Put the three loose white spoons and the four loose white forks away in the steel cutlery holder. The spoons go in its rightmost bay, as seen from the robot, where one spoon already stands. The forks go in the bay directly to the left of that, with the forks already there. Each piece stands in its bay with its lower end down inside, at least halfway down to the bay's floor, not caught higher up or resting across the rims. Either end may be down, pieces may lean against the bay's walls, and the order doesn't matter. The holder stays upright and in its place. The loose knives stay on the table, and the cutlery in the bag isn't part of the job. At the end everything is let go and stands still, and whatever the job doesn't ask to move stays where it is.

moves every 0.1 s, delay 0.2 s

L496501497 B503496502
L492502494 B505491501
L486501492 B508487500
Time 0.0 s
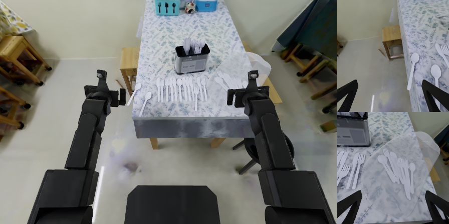C560 R579625352510552585598483498099e584604234 L440625353493551586599515500099e433604234

L484501491 B510484500
L486500490 B511483500
L488498491 B511482500
L487497491 B511482500
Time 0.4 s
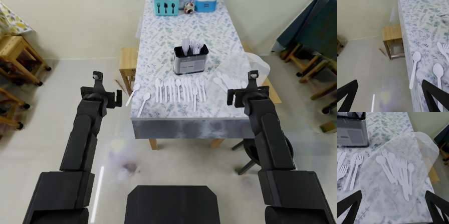C560 R580625352511552585598483498099e584604234 L437626351492551585599515500099e431604233

L486498490 B511482500
L486499490 B511482500
L486499490 B511482500
L486498491 B511482500
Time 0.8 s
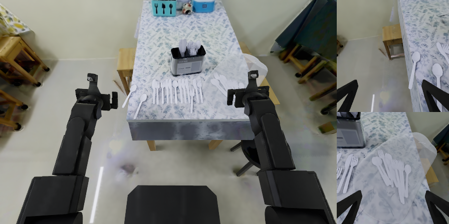C560 R583627352511552585598483498099e587605234 L435627349492551586599515500099e431604230

L486498491 B511483500
L487498491 B512483500
L487498491 B512483500
L487498491 B512482500
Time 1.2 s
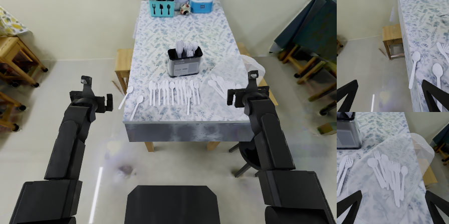C560 R579623353510552585598483499099e584602235 L427623346492551586599515500099e425600227

L486498491 B511482500
L487498490 B511482500
L487498490 B511482500
L487498490 B511482500
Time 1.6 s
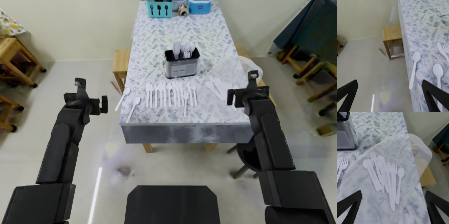C560 R577629352510552585598483499099e581608234 L421630343492551586599515500099e420605225

L486498491 B511482500
L487498491 B511482500
L488498491 B511483500
L487498491 B511483500
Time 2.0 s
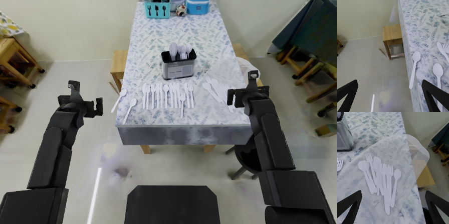C560 R578626350511552585598483498099e581605232 L417626340493551586599515500099e418601221

L487498491 B512483500
L486498491 B512483500
L488498490 B512482500
L487498491 B511482500
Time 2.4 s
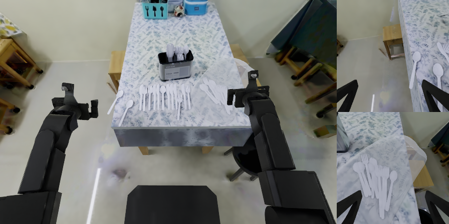C559 R577625354510552585598483498099e581603236 L412625340492551586599515500099e415598221

L488498491 B511482500
L487498491 B511482500
L487499490 B511482500
L487499490 B511482500
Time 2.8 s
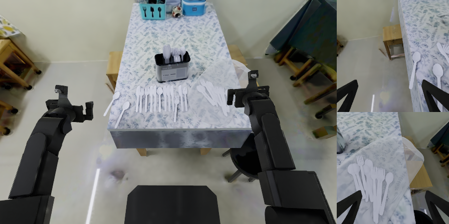C560 R582626354510552585598483498099e586605236 L414626339492551586599515500099e418598220

L487499491 B511482500
L487500491 B511482500
L486500491 B511483500
L486501490 B512483500
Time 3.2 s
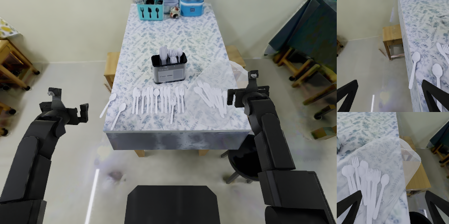C559 R578625355511552585598483498099e582604237 L406625337493551586599515500099e411596218

L486502490 B512483500
L486502490 B512483500
L485503489 B511482500
L485504489 B511482500
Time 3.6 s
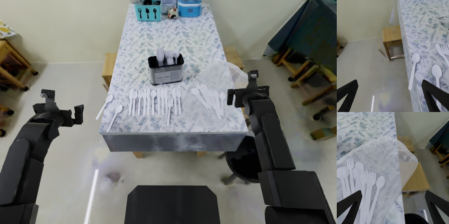C560 R579628353510552585598483499099e583606235 L402626332493550586599515500099e410596213

L485506489 B511482500
L484506489 B511482500
L483506488 B511482500
L483506488 B511482500
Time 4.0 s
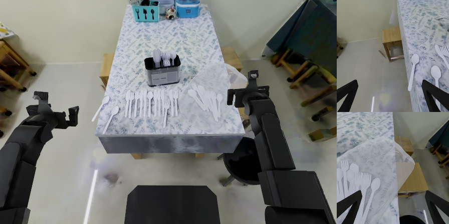C560 R586624352510552585598483499099e590603234 L405622329493549587599515500099e415591210

L484507488 B511482500
L484507488 B511483500
L484506488 B512483500
L484506489 B512483500
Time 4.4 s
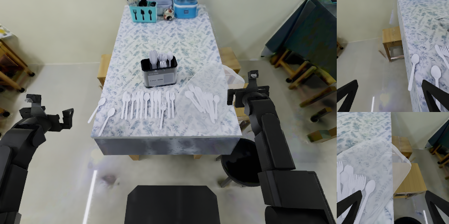C560 R578623353511552585598483498099e582601235 L394621328493549587599515499099e405588210

L484506489 B512482500
L484506489 B511482500
L484506488 B511482500
L484506488 B511482500
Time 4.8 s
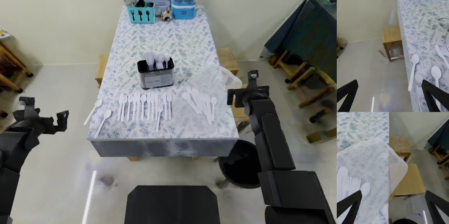C560 R577627354509552585598483500099e583606236 L388625323491549587599515501099e404590206

L483506488 B511482500
L483506488 B511483500
L483506488 B511483500
L484506489 B511483500
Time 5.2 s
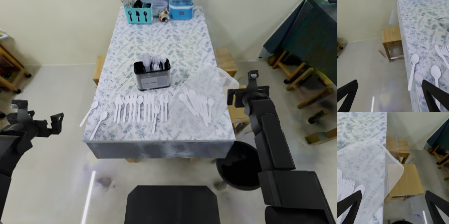C559 R578625352511552585598483498099e582604234 L385623322493549587599515499099e401586205

L484506489 B511482500
L484505488 B511482500
L483506488 B512482500
L483506488 B512482500
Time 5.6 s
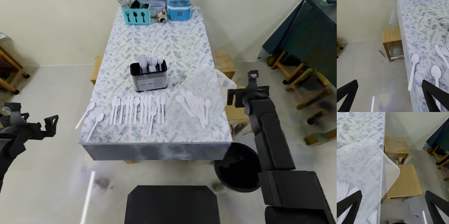C560 R580626352511552585598483498099e584605234 L382625320493549587599515499099e400586204

L483505488 B512482500
L484505488 B511482500
L483505488 B511482500
L484505488 B511483500
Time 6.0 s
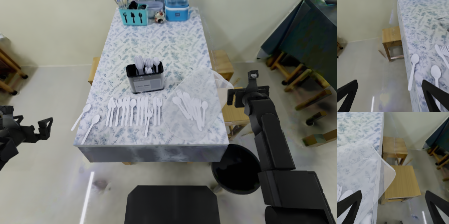C560 R580627351511552585598483498099e584606233 L378626316493549587599515499099e398584201

L483505488 B511483500
L484505488 B511483500
L487505491 B509487500
L492505493 B506491500
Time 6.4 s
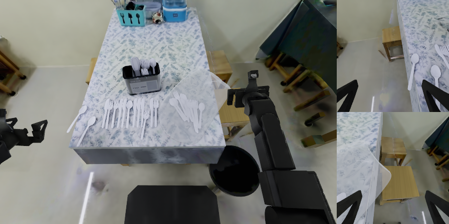C559 R580630353510552585598483499099e584608235 L374628314493549587599515500099e398585200

L495505495 B504495500
L496504496
L496504496
L496504496
